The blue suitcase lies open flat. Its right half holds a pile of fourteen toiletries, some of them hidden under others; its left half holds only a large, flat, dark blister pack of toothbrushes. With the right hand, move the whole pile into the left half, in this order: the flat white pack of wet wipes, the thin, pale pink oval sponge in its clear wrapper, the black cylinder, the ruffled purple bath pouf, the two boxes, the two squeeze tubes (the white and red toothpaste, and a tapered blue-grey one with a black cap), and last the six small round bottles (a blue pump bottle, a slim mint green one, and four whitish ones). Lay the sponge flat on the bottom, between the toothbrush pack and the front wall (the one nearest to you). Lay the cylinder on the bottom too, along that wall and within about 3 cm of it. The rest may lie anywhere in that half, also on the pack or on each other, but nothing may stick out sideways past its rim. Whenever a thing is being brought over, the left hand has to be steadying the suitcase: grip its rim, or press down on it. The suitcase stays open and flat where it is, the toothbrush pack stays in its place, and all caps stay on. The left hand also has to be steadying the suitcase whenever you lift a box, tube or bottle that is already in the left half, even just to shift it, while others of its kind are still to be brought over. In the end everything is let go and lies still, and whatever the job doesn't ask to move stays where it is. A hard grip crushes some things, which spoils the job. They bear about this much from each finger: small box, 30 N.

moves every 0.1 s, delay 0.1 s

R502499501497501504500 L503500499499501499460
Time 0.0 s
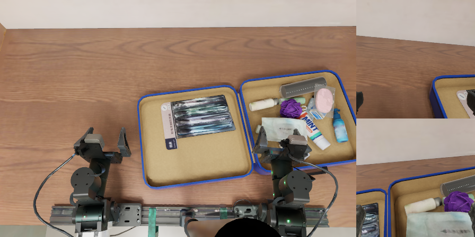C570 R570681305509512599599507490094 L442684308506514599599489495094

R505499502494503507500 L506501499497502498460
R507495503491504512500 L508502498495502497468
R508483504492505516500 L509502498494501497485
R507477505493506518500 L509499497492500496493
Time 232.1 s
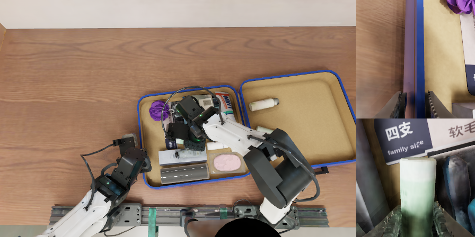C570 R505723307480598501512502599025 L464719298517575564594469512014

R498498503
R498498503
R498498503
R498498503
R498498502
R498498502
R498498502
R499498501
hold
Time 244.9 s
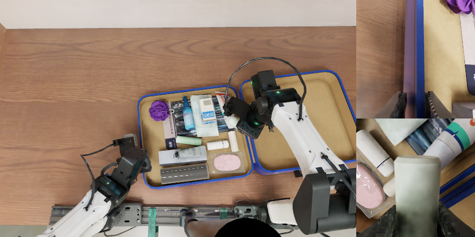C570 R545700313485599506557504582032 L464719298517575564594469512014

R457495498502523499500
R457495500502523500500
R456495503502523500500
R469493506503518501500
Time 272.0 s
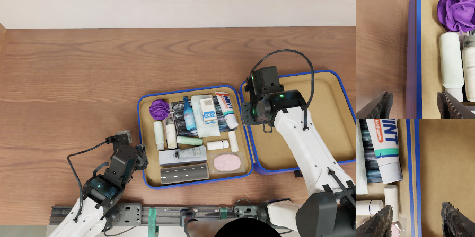C570 R556692321502597525599496510043 L460710300515572568594469512039

R538509500498497503500 L497468504502501497500
R524509499498496503500 L502472505503501497500
R519508500498496503500 L503475502502502497500
R518508500498496504500 L501479500501502497500
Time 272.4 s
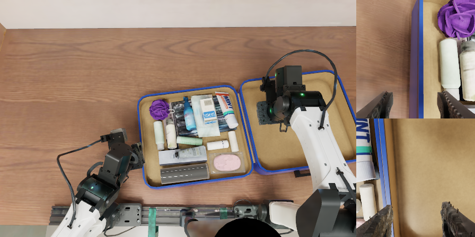C570 R568692321502597525599495510043 L458705299514573567595470513039

R521508501498497504500 L500479500501502497500
R518507502498497505500 L501478501501502497500
R513507503499497505500 L503479501502502497500
R510507504499497505500 L503480502502501497500
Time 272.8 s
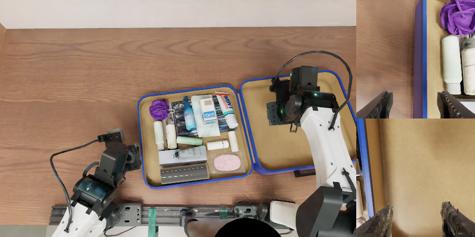C570 R575692320502597525599496511043 L457703298514575565595472513039

R505507504498498504500 L503482503502501496500
R504507505498498504500 L503483503502501496500
R505507506499499505500 L503485501501501497500
R507507506499499505500 L503485500501501497500
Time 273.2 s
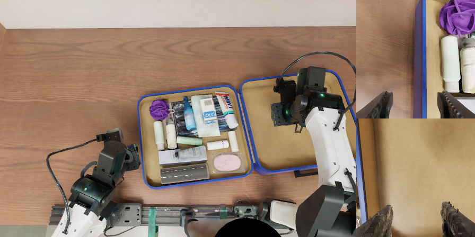C570 R578692320501597525599496512043 L456702297514576563595472513039

R505506506499499505500 L504484502502501496500
R504506507499499505500 L504484503503501496500
R504506508499499505500 L504485503503501496500
R503505508499500504500 L504486503503500497500
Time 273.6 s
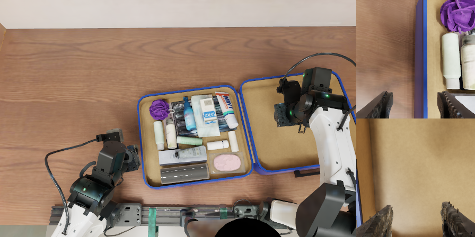C570 R580693320500597525599497513043 L456702296514577563595472513039

R501505507499500504500 L504486504503500497500
R500505507499500504500 L504486504503500497500
R500505507499500504500 L503489503502500497500
R500505507499500504500 L503494501
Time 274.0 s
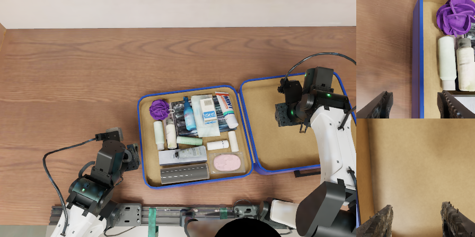C570 R580693320500597525599497513043 L457699297515575564595471512039

R500505507499500504500 L501497500
R499505505499500504500
R499502503
R499500502
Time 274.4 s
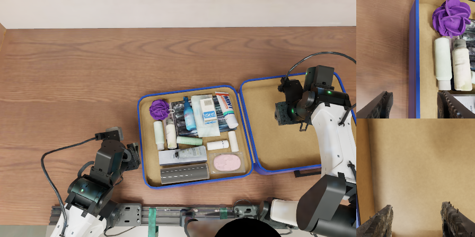C570 R580694321497597524599500513043 L457698297517575564595469511039

hold
hold
hold
hold
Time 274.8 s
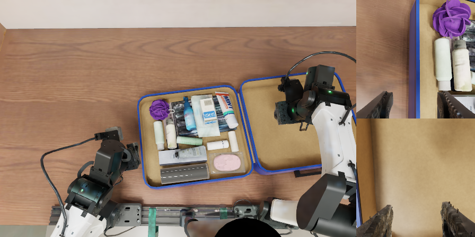C570 R580694322496597524599501513043 L457698297516575564594469512039

hold
hold
hold
hold
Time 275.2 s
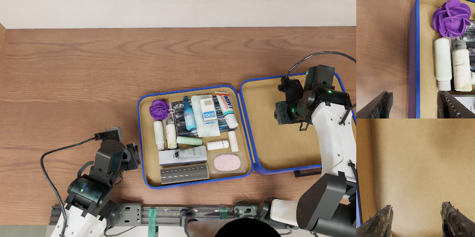C570 R580694322496597524599501513043 L457698297516575564594469512039

hold
hold
hold
hold
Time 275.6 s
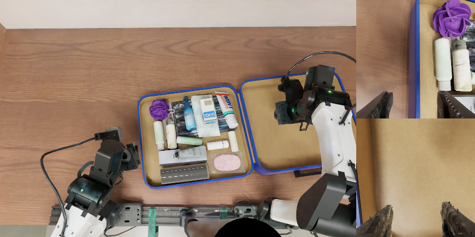C570 R580694322496597524599501513043 L457698297516575564594469512039

hold
hold
hold
hold
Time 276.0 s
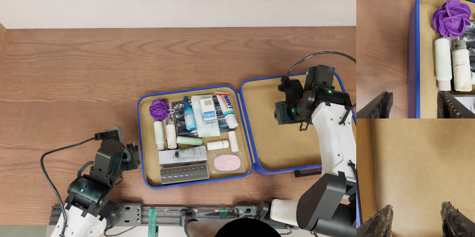C570 R580694322496597524599501513043 L457698297516575564594469512039

done
